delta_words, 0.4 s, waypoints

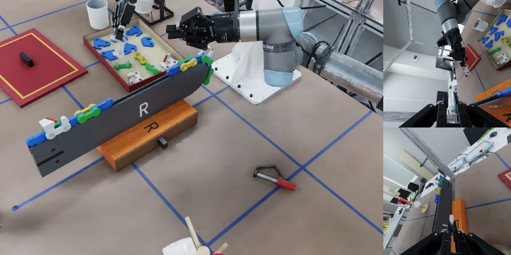R -175 657 930, -10 57 -82, -51 68 53, 8. L -14 557 819, -97 22 11, 24 95 20, 19. Camera 904, 5 75 66, 100 -7 0

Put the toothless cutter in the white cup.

R left 105 down 58 away 133 tipaway 25 ccw 18 tipleft 22 close 8 L right 1 tipaway 0 close 1
